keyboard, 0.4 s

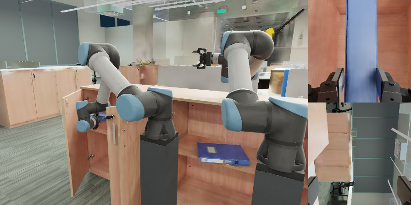R 284 15 1500, -81 0 59, 0 -100 0, 85. L -422 461 1466, 7 14 99, 3 -99 13, 35. Camera 678, 0 22 97, 100 0 0

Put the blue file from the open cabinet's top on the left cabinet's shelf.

L> d56 f112 w120 i5 e2 l1 x35
